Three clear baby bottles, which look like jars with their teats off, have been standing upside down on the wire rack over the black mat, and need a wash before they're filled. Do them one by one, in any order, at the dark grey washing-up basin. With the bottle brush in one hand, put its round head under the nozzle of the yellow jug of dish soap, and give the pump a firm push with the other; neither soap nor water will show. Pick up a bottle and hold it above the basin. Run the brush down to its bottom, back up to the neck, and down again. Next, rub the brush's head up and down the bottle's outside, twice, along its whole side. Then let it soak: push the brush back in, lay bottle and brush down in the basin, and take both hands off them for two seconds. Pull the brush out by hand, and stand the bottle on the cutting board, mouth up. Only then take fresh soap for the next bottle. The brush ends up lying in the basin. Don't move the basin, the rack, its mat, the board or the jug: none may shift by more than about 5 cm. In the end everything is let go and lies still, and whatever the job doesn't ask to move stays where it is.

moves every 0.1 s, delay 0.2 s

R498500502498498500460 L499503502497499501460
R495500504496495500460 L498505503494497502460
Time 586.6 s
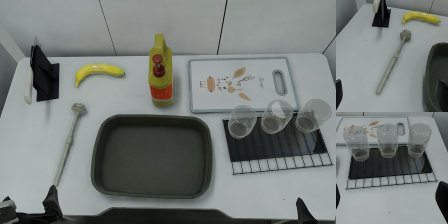C562 R566653284505554584600495497100 L405665281480551583596495526100

R490499510491490500469 L496512508487496503460
R485497514487486499489 L496518513482495503472
R481495519484484499500 L495523519478498501485
R478494522484484498500 L494527522477500499495
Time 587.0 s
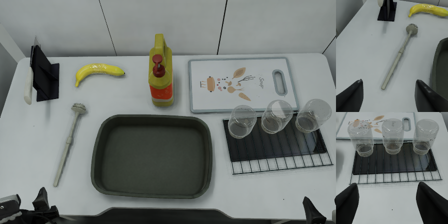C562 R563654286498561579600495507056 L403667281473560575595502532044

R475493526484484497500 L494530525478504495500
R473492529485485496500 L492532526480505493500
R470491531487485496500 L491533529484509490500
R469492532489486496500 L492534531488512488500
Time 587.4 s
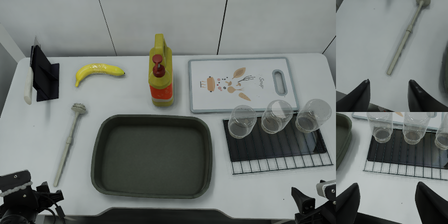C562 R555654293487576563597496525056 L401675287474579556595509531039

R471492533491490496500 L493534530491513488500
R471493533493491496500 L492533529494513489500
R470493533495492497500 L492533528496513490500
R470493534496493497500 L491533529498513491500
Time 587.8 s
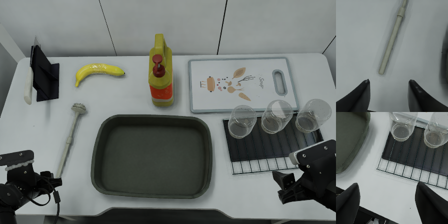C562 R545653302481585550592497540056 L399687297493589545599499516039

R470493535498494497500 L490532530501513493500
R470493535499495498500 L488531531502513495500
R470493534500495498500 L487530531503513497500
R470493534500496499500 L487529531504513500500
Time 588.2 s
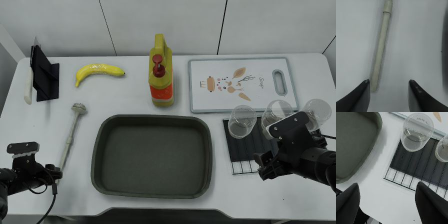C562 R535652312480588544588496547056 L396700306510591541599488501039

R470494534500496499500 L489524525504510501500
R470492534501497500500 L491518520504508502500
R470493534502497500500 L494509513503504501500
R469493534503497500500 L497503508
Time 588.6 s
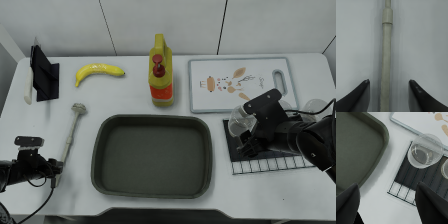C562 R525651322480589540586496551056 L393709314515589542599489488039

R469494534504497501500 L498500505
R469493535504498501500 L498500504
R469493535504498501500 L498500504
R469493535504498502500 L499500504
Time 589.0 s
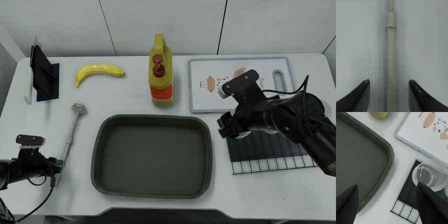C562 R516650332478588541584496554056 L392709315516589543598489486039

R469494534505498502500 L499500503
R469494534505498502500
R469493533506499503500
R469493534506499503500
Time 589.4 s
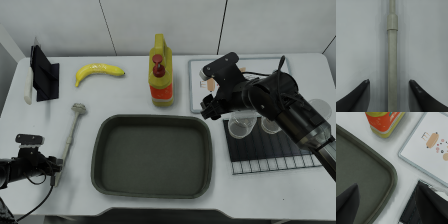C562 R506648343475586544583496556056 L392710316516589543598489487039

R469493534506499503500
R469493534507499503500
R469493534507499503500
R469493533507499504500
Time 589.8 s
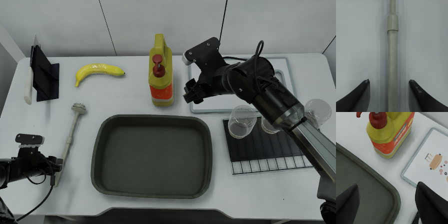C562 R496646353472583548582495557056 L392710316516589543598489487039

R469492534508499505500
R469492533508500505500
R469492533509500505500
R471493530508500505500
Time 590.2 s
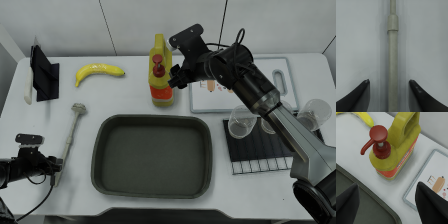C562 R487645363468579553582495557056 L392710316516589543598489487039

R478494523507500504500
R482494519506500503500
R484494517506500503500
R486494515506500503500
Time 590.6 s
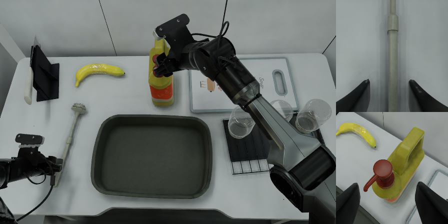C562 R480644371465574557582495557056 L392710316516589543598489487039

R488495513505500503500
R489495511504500503500
R492495509504500502500
R492495508504500502500
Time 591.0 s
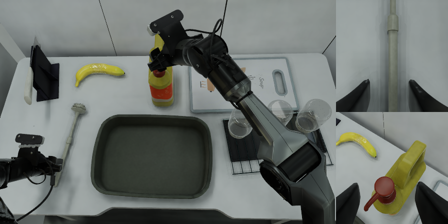C562 R476643375463571560582495557056 L392710316516589543598489487039

R492495508503500502500
R492495508504500502500
R493496507503500502500
R495497504
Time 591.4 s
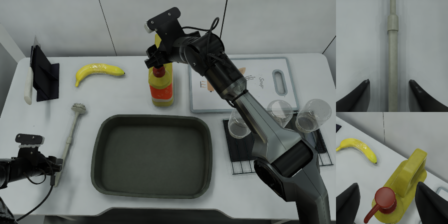C562 R474642377461568562582495557056 L392710316516589543598489487039

R496497503
R497497502
R498497501
R498497501
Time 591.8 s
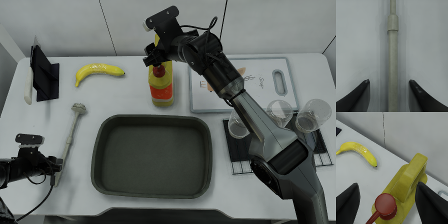C562 R473642378461568562582495557056 L392710316516589543598489487039

R498498501
R499498500
hold
hold
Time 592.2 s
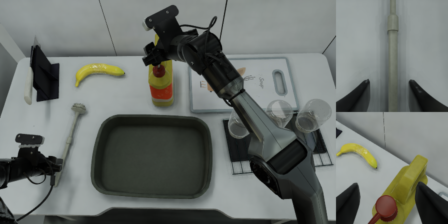C562 R473642378460567563582495557056 L392710316516589543598489487039

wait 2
L502502502
L503505505
L506512510
L508517514
L507518513
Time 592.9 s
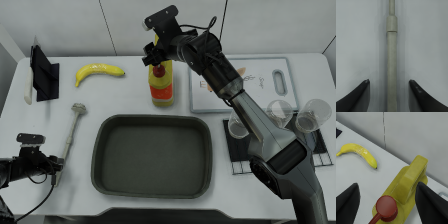C562 R473642378461567563582495557056 L393711317517589543598488486039

L506517511
L504516508
L504516506
L503514504
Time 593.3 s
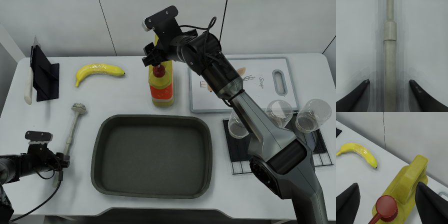C562 R473642378461567563582495557056 L394717321516589543599489487039

L503512503
R500500500 L500500500
L500500500
L501501496
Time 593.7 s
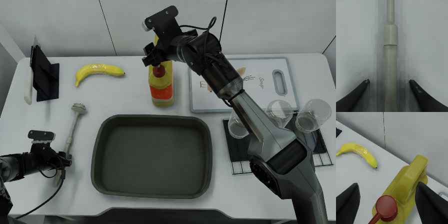C562 R473642378461567563582495557056 L394718324515588545599490486039

L503501497
L503501497
L502501497
L502502497500500500461
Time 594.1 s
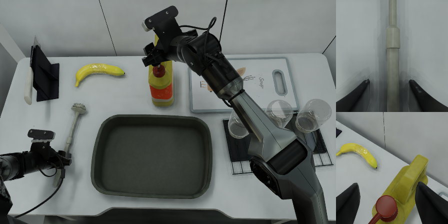C562 R473642378461567563582495557056 L394718323515588544599490486039

L502502497500500500461
L502502497499500499476
L502503496499500499486
L502503497499500499486
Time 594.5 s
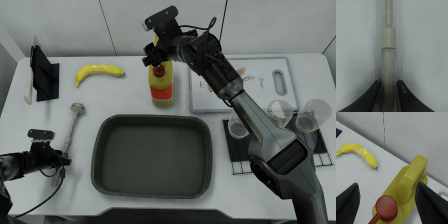C562 R473642378461567563582495557056 L394718323515588545599490486015

L503503497499500499486
L503503497
L502503497
L502498497
L502493497
L503480498500501499490
L504468500
L510461504502507502490
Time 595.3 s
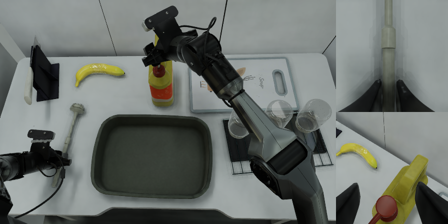C562 R473642378461567563582495557056 L394717322515589543599490487015

L514458509504511505490
L519461512505517507490
L524465514506520508490
L526469514506522509490
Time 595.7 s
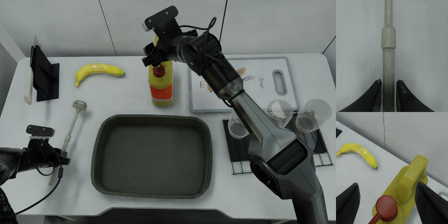C562 R473642378461567563582495557056 L398708322516589542597492479015

L526470515507522510490
L526470515507521510490
L526469515507521510490
R500501499500500500460 L526469515508521509490
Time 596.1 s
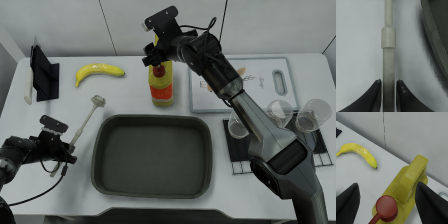C562 R473642378461567563582495557056 L407699327519589542588503453015

R500503499500500500460 L527468515508521509490
R500506498500500500460 L527468515508521510490
R499507498500500500476 L528467515508521510490
R499509498500500500492 L528467515509521510490
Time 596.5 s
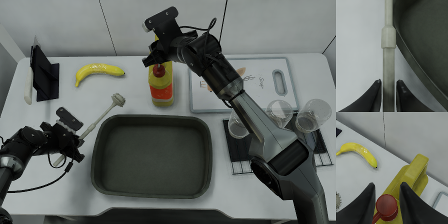C562 R473643378461567563582495557008 L416692332521588542574514434015

R499510498 L529466515509521510490
R500512498 L528467516509519509490
R500512499500500499500 L524469517509515508490
R500510499 L519473516508512506490
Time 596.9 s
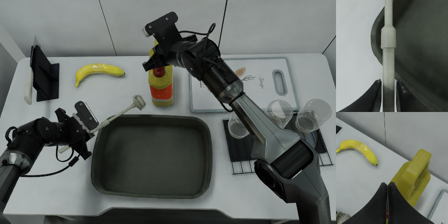C562 R473647377461567563582495557000 L426684336522588542553525419015

R500509500499500499500 L513478517506508504490
R500509500 L509483517505505502490
R501508500 L506487517504503501490
R501509500499500499500 L505488515503502501490
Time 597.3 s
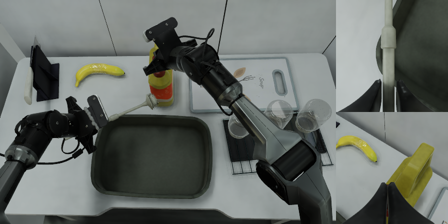C562 R473650377462568562582494557000 L432679341522587544543532415015

R501507500 L504488514503502501490
R501507500 L503489513503502500490
R501509500498500499500 L502490513
R501511500 L502490514
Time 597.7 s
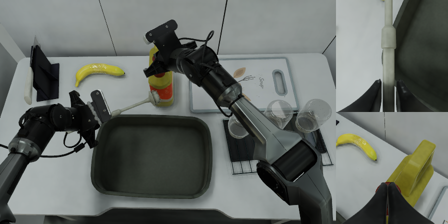C562 R473651377462568562582494557000 L433678344522587544540533415015

R501512500 L502490512
R501511500 L502490509503500499490
R501511500498500498500 L502490507
R502511500497500498500 L502490506503500499490
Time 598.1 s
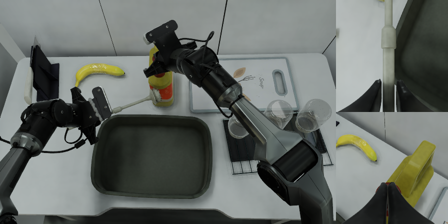C562 R473651377461568563582494557000 L433678346522587544539533414015

R502511500497501498500 L501490506503500499490
R502511499497500498500 L501490506503500499490
R502511499498500498500 L501492505
R501510499498500498500 L501494503
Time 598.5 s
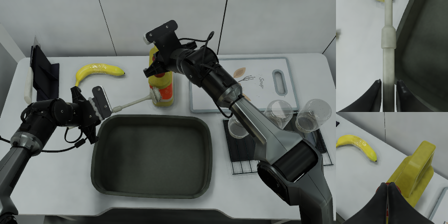C562 R473651377461568563582494557000 L433677347522587545539534414015

R501510500 L501497501
R501509500
R501509499
R501508499
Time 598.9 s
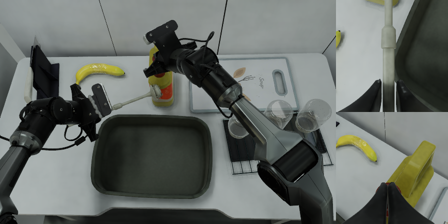C562 R473652377461568563582494557000 L434676348523586546539535415015

R501508499
R501508500
R501507500
R501507500
R501507499
R501506500
R501505500 L500498503
R500505499 L501497505501499499490
R500505499 L502497507502499498490
R500505500 L502498508502499498490
R501505500 L501500507
R500505500 L500500507
R500505499 L499502506
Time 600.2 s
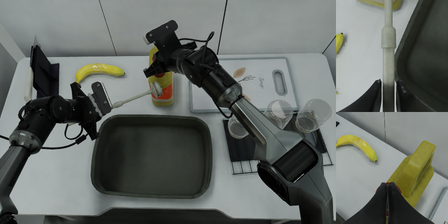C562 R473652377461568563582494557000 L435675349524585547540535415015

R500505499 L499502505
R501505500 L499502505
R501505500 L499502505
R501505500 L499502504
R500505499 L499501502
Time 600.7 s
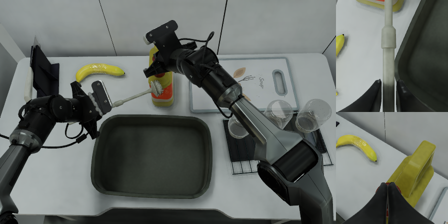C562 R473652377461568563582494557000 L435675349524585547541535416015

R500505499
R500505500
R501505500
R501505500
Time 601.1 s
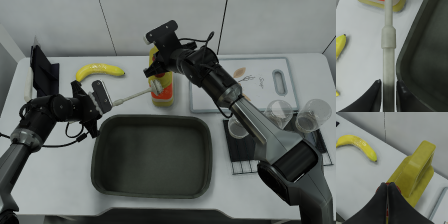C562 R473652377461568563582494557000 L434675350524585548540536416015

R502524499496500497500
R507566494489501491500
R514604486482501486500
R517611482481501484500
R516597482481500485500
R517586482481500485500
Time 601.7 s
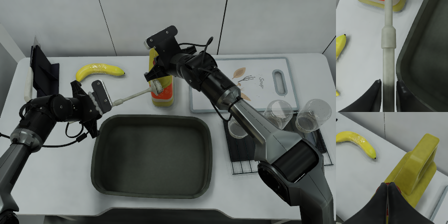C562 R473656377461566564582494557000 L434675350524585548541536416015

R517586482480500484500
R517586482480501484500
R517586482480501484500
R517586482480501485500
R517586482480500484500
R517586482480500484500
R517586482480501484500
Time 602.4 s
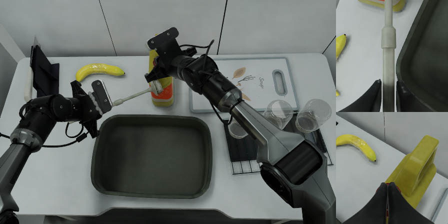C562 R473656377460565565582494557000 L434675350524585548541536416015

R514574485482501486500
R508545491486501489500
R503507497492500494500
R500470499497500498500
R498454499501499501500
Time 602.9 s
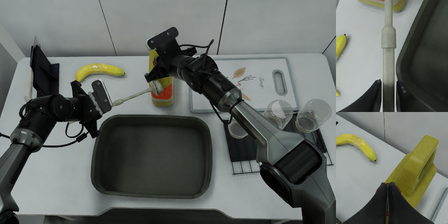C562 R473656377461567563582494556000 L434675350524585548541536416015

R499455499503499503500
R498466499504499504500
R497468501505499505500
R496468502506499506500
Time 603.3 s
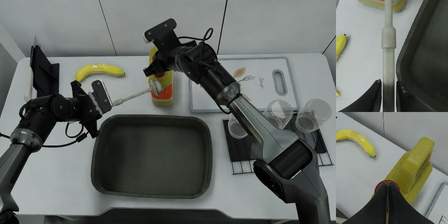C562 R473652376465572560582493557000 L434675350524585548541536416015

R496468502506499506500
R496468502507500507500
R496468502507500507500
R496470502507500506500
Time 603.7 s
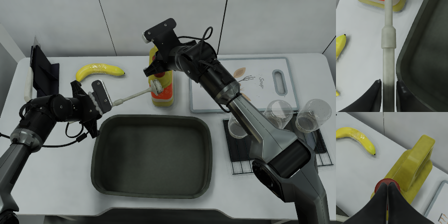C562 R473652376465572559582493557000 L434675350524585548541536416015

R497473502506500505500
R499478501504500504500
R500487500502500503500
R500496500
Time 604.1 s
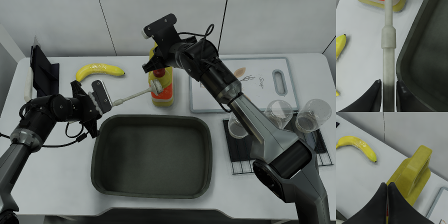C562 R473645377462568563582494557000 L434675350524585548541536416015

hold
R500504500
R500504500
R500504500
